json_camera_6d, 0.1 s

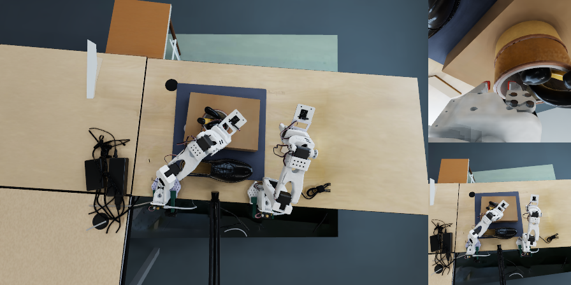R 246 -53 552, 20 -47 86, 96 26 -8, 30. L 38 -38 561, 40 -22 89, -65 -76 10, 24. Camera 681, 2 -13 -99
{"right": {"position": [0.246, -0.053, 0.552], "rotation": [0.186, -0.843, -0.505, 0.961, 0.263, -0.083], "gripper": 0.030}, "left": {"position": [0.038, -0.038, 0.561], "rotation": [-0.651, 0.619, 0.439, -0.647, -0.755, 0.103], "gripper": 0.024}}

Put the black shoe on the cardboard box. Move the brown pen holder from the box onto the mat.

{"right": {"position": [0.243, -0.053, 0.552], "rotation": [0.187, -0.843, -0.505, 0.961, 0.263, -0.083], "gripper": 0.030}, "left": {"position": [0.039, -0.041, 0.527], "rotation": [-0.613, 0.591, 0.525, -0.641, -0.760, 0.107], "gripper": 0.025}}
